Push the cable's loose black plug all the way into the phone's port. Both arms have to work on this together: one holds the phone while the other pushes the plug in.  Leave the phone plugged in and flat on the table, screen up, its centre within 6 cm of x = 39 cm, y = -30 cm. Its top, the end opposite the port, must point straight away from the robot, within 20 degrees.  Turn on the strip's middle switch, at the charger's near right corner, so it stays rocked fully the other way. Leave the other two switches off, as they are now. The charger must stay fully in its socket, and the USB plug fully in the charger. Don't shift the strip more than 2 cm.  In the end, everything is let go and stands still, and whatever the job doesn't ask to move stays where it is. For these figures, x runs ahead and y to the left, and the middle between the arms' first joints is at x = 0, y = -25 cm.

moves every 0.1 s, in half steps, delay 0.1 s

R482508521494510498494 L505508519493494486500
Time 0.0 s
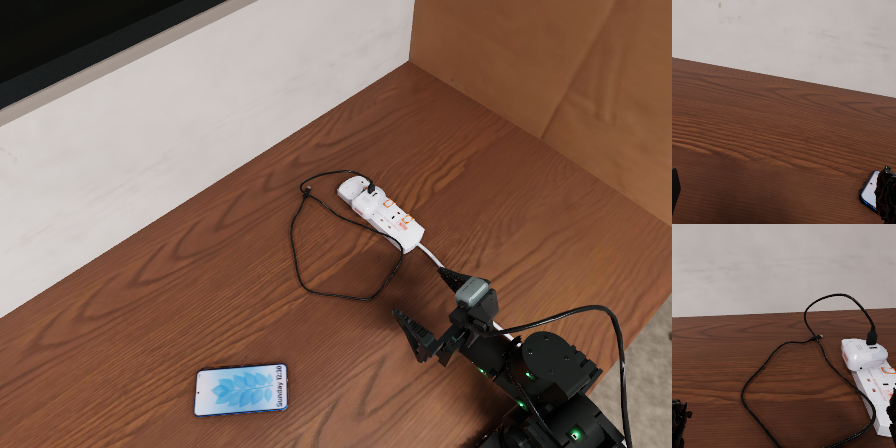C560 R525651311432508573574503568090 L429653229434513574573485567090

R461516543485520496494 L510518537486488473500
R471530541482522493500 L502510528488484477500
R481532554480534493493 L489484519494470479500
R477500564487538500493 L485474527497466476500
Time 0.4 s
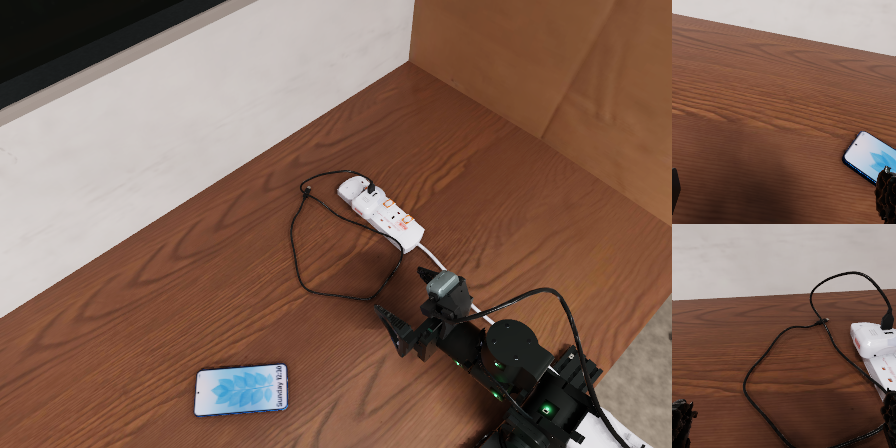C560 R518655315436516575577504564081 L433661235438532572571484568090

R479502553487532500500 L488474524500472482500
R476494556487534502494 L487478528500470479500
R466482563491536505494 L495480537499470473500
R468472557495530509500 L496476536501476477500
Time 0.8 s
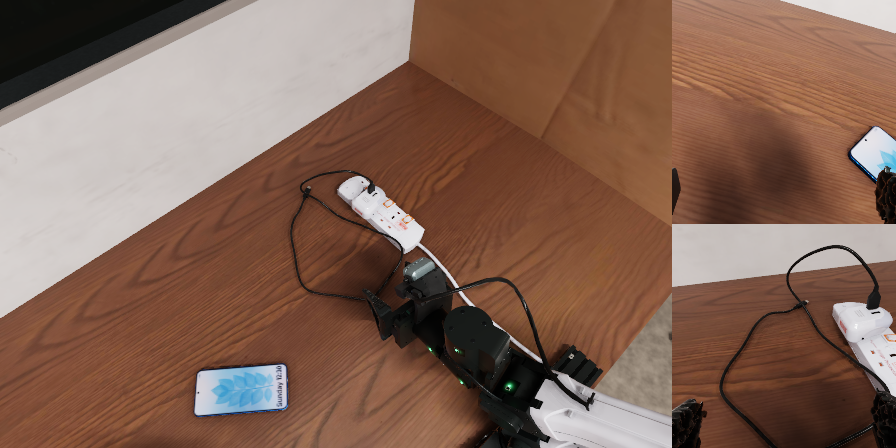C560 R512661323448528581585505553073 L434663241438549561562483577090

R468482557494532508493 L496480539502474476500
R461484562491534508493 L501486545498474472500
R462478552495526509500 L500478544502478479500
R463484553494528508494 L501484548502478476500
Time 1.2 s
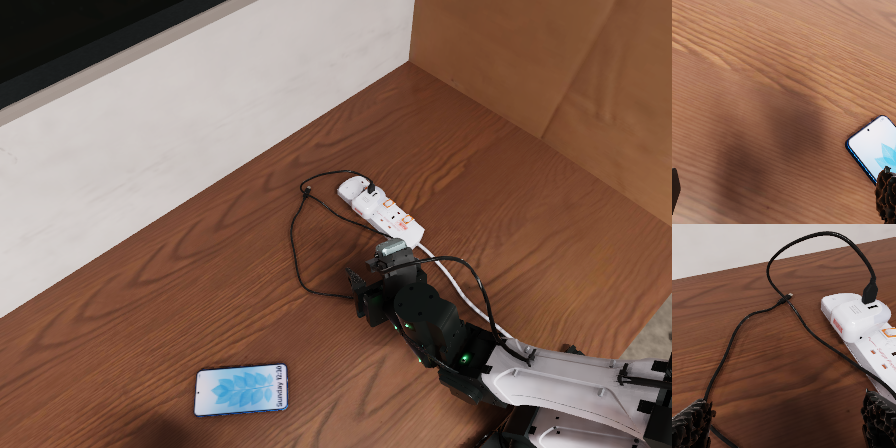C560 R507663331460536584591505541067 L435666246441563550551482584090

R457492558491532505494 L504488551498476472500
R460488547492526506500 L504482551502480479500
R457486550494530508494 L508488556503480474500
R454490558491532505494 L511494559499480470500
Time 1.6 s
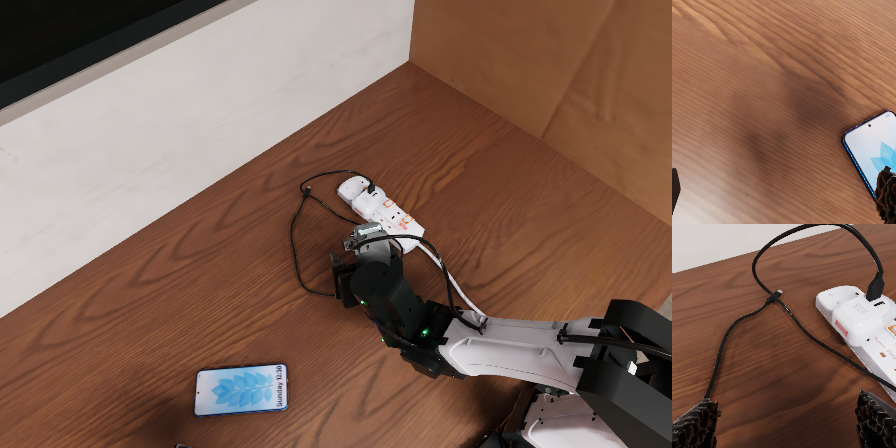C560 R501666337471544585595505530058 L436667251445574538540483590090

R459488549494526508500 L510492553501484474500
R457488550495528509493 L512494557500482472500
R452494557492532506493 L515498560496480468500
R456490549496528507500 L510496556501484474500
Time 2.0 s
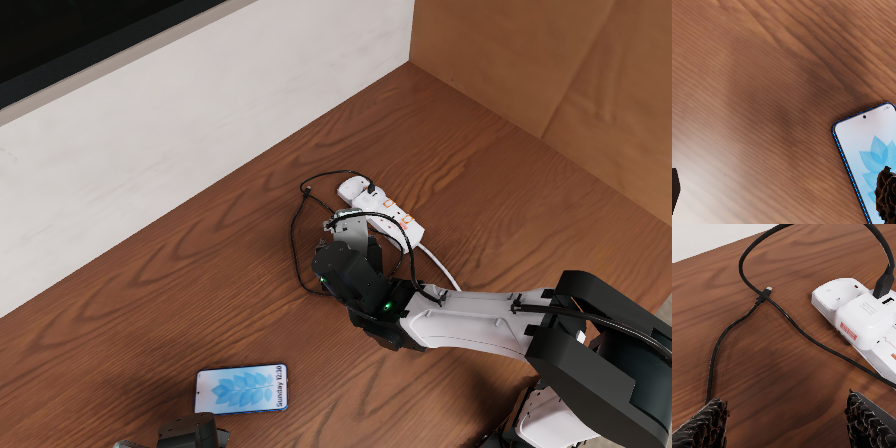C560 R495669345484552584598503517050 L438669258454585527530486594090

R455490551495528509494 L512500557500482472500
R451494555492532506494 L515502560494480466500
R456490549498526509500 L508500556498484475500
R455494554498530509493 L508504556498482472500
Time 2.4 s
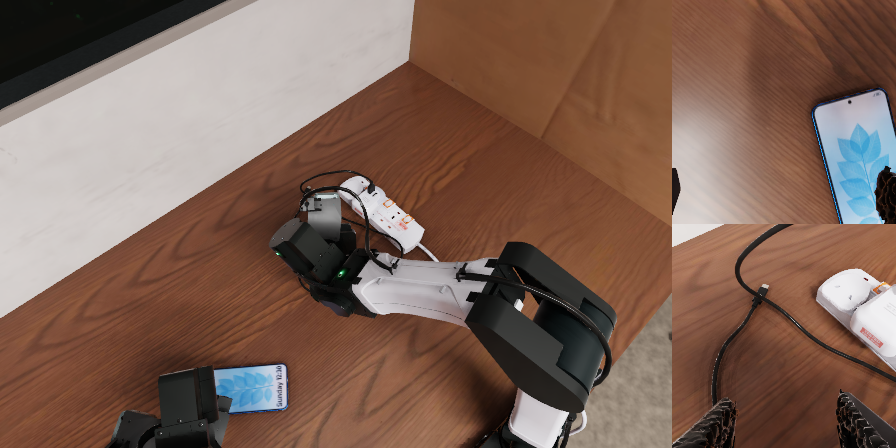C560 R487672352494558581600502505044 L441672265466592518521488597090

R454496558493532505493 L510504556493480468500
R456492552499528507500 L507502553498482475500
R460494550501528508494 L509506552496482473500
R464494548498528506494 L508504546493482474500
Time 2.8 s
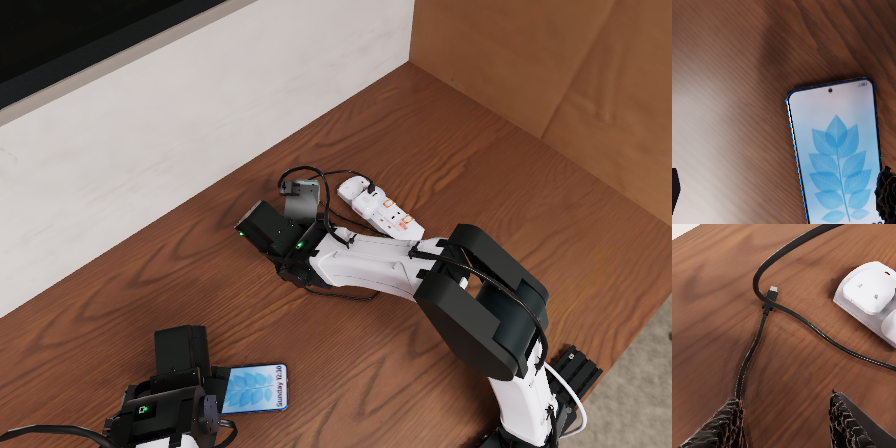C560 R481675357505565576600498494035 L443674270479597508512494599090

R458496553499528507500 L505506554495482475500
R472494542504522508500 L503504539500486482500
R481494539505520507494 L504502532500488484500
R486492535505518504494 L503498531499490486500
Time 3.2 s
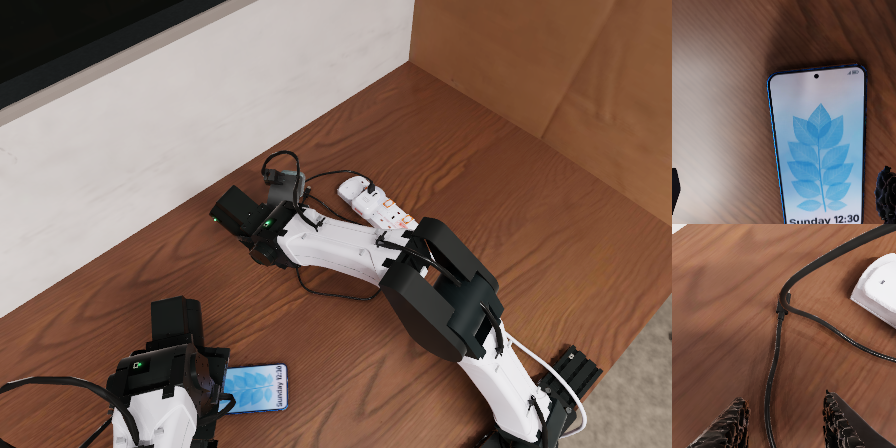C560 R475676362512568572599497486029 L445675276489599503505497600090

R485494540505518504500 L500502531499490486500
R490498536503518503500 L498504527498490487500
R492498535503516503500 L499502523499490489500
R491496532505516504500 L498500524501492490500
